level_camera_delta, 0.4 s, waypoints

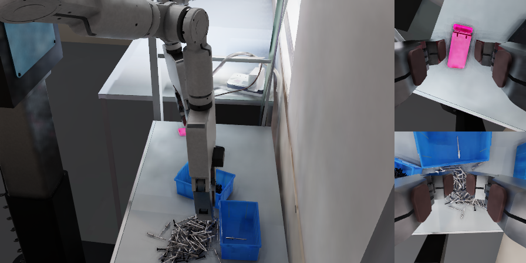R 23 735 774, 6 100 -1, -17 0 -99, 32. L -20 812 1239, 16 99 5, 29 0 -96, 64. Camera 830, 0 55 83, 100 0 0

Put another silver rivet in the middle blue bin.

R392517507501519507499 L500503501500500500481
